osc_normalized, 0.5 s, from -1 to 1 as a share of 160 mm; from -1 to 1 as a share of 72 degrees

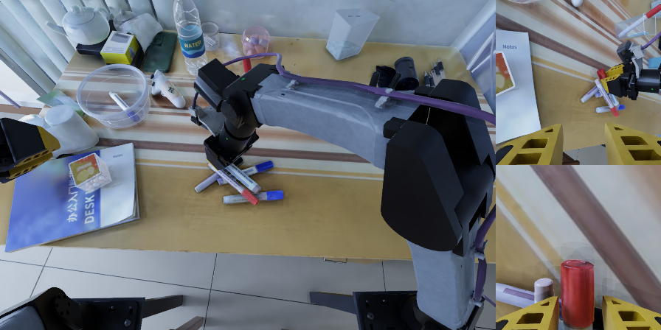R 324 56 32, 2 30 -95, 71 -67 -20, 26. L 247 303 217, 50 -52 -69, 14 -74 66, 25. Camera 56 10 545, 43 -2 -90, -2 -100 1

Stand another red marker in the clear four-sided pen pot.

[-0.001, -0.007, -0.017, -0.007, 0.003, -0.001, 0.44, 0.000, 0.000, 0.000, 0.000, 0.000, 0.000, 0.49]
